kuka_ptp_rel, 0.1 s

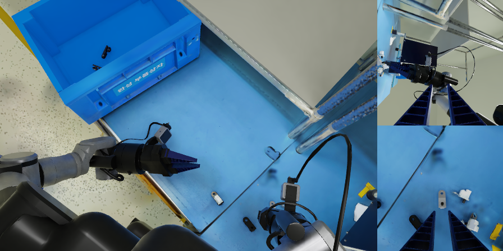R joints -34 -60 50 -128 -43 78 -45, 302 -183 66, 28 12 -95, 41 -91 0, 25. L joints -4 39 -42 -73 0 -71 -44, 280 81 162, 48 -82 32, 14 43 89, 28. Camera 166 25 1012, 21 15 -97, 56 -83 0

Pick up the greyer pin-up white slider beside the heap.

R: PTP_REL {A1 0.49, A2 0.36, A3 0.50, A4 1.08, A5 0.74, A6 -1.01, A7 -0.48}
R: GRIP(23.9)
L: GRIP(28.2)
